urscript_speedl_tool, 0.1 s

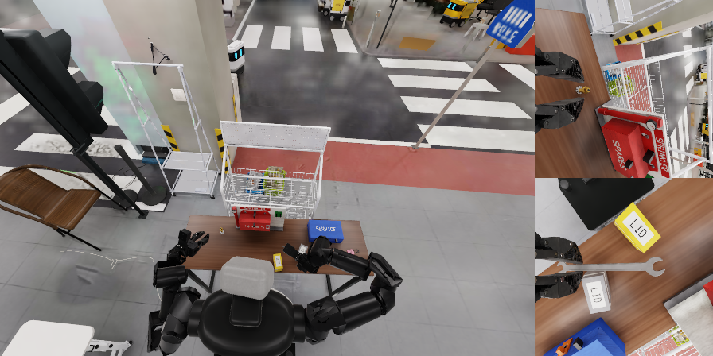R 204 1210 347, 0 95 30, 58 -25 77, 12. L -336 1111 466, 34 57 75, 91 0 -41, 25. Camera 1357, 1 79 62, 100 -1 0

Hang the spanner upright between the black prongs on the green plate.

speedl(in_tool([0.081, -0.025, 0.008, -0.35, 0.53, 0.52]), a=5) # right
rq_move(255) # right
speedl(in_tool([0.000, 0.000, 0.000, 0.00, 0.00, 0.00]), a=5) # left
rq_move(187) # left
